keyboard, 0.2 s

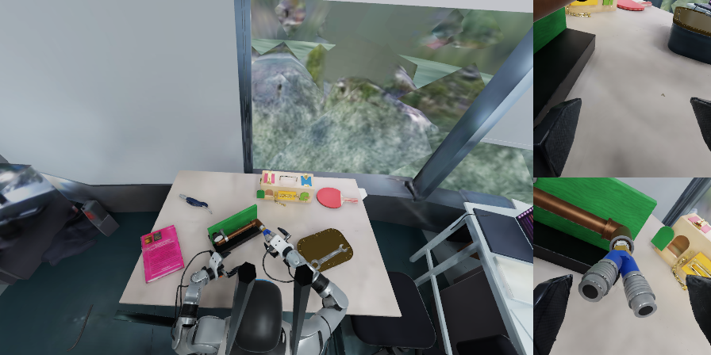R 55 865 464, -53 31 79, 69 -39 61, 82. L -110 951 393, 77 22 60, 64 -19 -75, 83. Camera 1034, 3 72 69, 100 -4 0

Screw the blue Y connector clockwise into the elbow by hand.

R> d1 f1 w1 i12 q7 l18
